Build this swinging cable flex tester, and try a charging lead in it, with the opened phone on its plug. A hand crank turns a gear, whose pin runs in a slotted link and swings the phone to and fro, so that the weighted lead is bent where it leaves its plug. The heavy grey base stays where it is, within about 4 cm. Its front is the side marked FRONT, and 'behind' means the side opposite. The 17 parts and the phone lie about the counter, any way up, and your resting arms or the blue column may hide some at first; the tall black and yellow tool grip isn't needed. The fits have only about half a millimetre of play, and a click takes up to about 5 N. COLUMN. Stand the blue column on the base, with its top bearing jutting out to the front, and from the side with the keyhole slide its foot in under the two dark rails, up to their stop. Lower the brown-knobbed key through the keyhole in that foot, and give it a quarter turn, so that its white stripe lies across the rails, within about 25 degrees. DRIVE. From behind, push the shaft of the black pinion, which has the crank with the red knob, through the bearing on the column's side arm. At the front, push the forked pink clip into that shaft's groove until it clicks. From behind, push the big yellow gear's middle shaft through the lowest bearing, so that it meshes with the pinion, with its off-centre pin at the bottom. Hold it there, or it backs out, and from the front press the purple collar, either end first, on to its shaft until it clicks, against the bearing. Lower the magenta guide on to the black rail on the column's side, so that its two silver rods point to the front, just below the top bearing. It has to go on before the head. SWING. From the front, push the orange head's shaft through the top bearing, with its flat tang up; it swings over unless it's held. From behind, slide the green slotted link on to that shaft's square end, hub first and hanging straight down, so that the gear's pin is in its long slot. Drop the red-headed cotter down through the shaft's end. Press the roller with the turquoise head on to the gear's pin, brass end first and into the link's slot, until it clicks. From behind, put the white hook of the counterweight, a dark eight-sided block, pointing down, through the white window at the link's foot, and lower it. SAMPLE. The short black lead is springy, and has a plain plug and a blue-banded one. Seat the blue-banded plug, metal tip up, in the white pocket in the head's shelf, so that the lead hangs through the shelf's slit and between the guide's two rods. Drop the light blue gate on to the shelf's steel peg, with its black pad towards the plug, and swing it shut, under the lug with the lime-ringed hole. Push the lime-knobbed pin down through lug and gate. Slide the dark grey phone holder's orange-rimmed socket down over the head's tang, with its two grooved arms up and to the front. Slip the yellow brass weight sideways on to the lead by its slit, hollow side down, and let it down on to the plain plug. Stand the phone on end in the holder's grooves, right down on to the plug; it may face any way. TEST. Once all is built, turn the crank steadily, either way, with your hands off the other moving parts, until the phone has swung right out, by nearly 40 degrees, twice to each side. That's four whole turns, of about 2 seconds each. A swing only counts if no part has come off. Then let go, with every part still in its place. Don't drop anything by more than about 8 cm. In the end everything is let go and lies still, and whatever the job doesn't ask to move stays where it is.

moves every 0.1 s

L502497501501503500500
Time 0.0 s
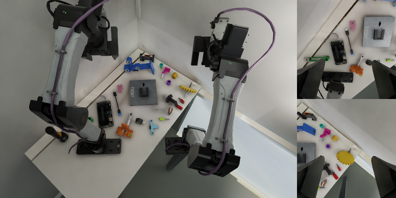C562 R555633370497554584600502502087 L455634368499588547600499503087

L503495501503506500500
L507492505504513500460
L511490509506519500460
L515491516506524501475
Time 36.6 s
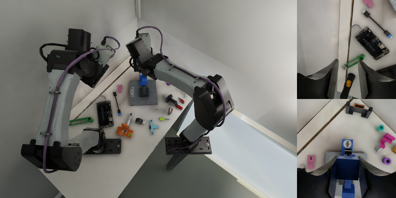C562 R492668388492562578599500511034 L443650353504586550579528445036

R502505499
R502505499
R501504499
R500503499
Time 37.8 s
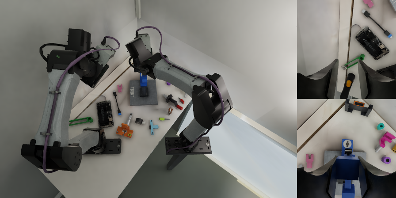C562 R492670388492564577599499511034 L443650353504586550579528445036

R501502498495500501490
R500501497496500501490
R500501497496500501490
R501501497496500500490
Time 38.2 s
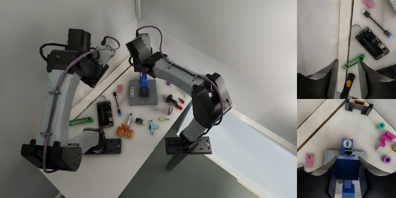C562 R493670388492565575599499511034 L443650353504586550579528445036

R501501498497500500490
hold
hold
hold
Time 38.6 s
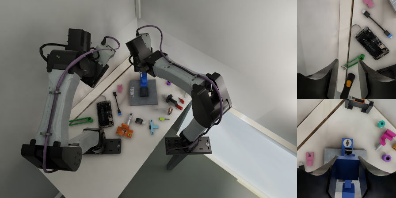C562 R493670388492567574599500511034 L443650353504586550579528445036

R499501498
R498501496
R498502494
R498503493
R500503494
R500503494
R500503494
R500503494
R500503494
R500503494
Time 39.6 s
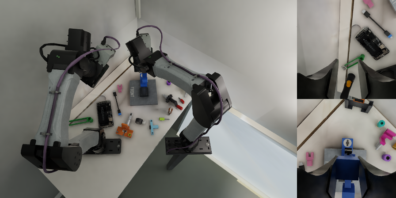C562 R493670387493567574600500510034 L443650353504586550579528445036

R500503494
R500503495
R500503497
R500503498
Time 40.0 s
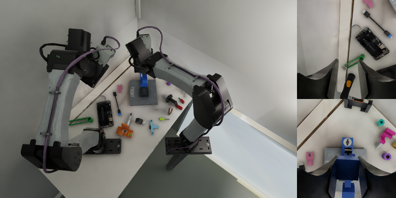C562 R493670387493566575600500509034 L443650353504586550579528445036

R500503499
R500503499
R500503499
R500503499
R500503499
R500503499
R500503499
R500503499
R500503499
R501502501498499499490
R502500504497499499490
R502500505496499499490
R500497508496499500490
R499496510496499500490
R499496510497499500490
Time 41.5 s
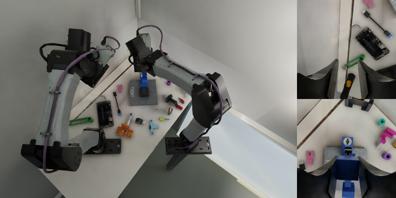C562 R493670387493568573599500510034 L443650353504586550579528445036

R500496508
R500496507
R500495507
R499495507
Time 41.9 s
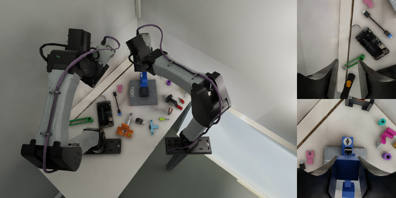C562 R493670387492569572599500511034 L443650353504586550579528445036

R499495507
R500495506
R501495505
R501495504
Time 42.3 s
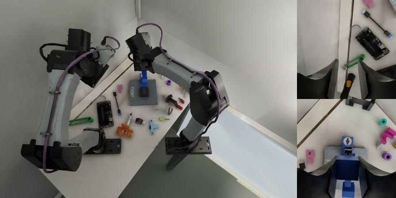C562 R493670388492571570599500511034 L443650353504586550579528445036

R501495503
R501495503
R501495504
R500495503
R500495503
R500496503
R500495503
R500496503
R500496503
R500496503
R499496502
R498496500
R498497499
R498497497
R499498496
R500498495
R500499494
R500500493
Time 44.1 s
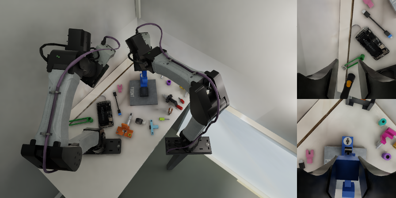C562 R492670388492571570599499512034 L443650353504586550579528445036

R500501492
R501501493
R501501493
R502501493
R502501493
R502501493
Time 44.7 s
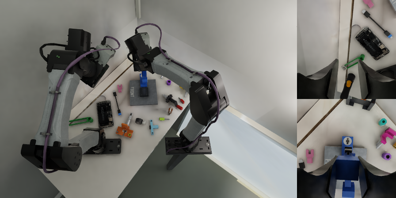C562 R492670388492570571599499512034 L443650353504586550579528445036

R502501493
R502502494
R501502496
R500502497
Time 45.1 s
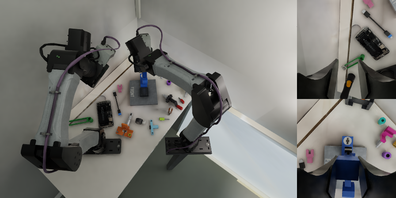C562 R493670386493569572599500511034 L443650353504586550579528445036

R500502498
R500502498
R499502498
R499502499
R499502499
R499502499
R499502499
R499502499
R499502499
R500502499
R500501501497500500490
R501500504497500500490
R501499504497500500490
R501498507496500500490
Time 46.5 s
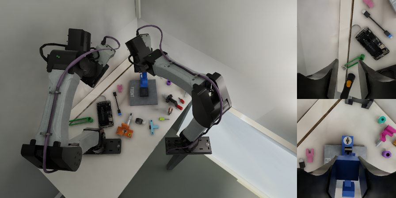C562 R493670386493570571599500510034 L443650353504586550579528445036

R499497509496500500490
R499497510497500500490
R499496510
R499496508
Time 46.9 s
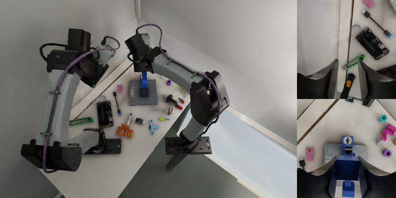C562 R493670386493572569599499511034 L443650353504586550579528445036

R499496509
R499495509
R500496509
R500495508
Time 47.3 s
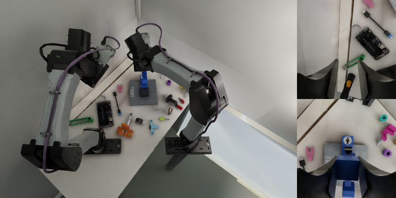C562 R493670387493573568599500511034 L443650353504586550579528445036

R500496507
R499496505
R499496504
R499496503
R499496503
R499496503
R499496503
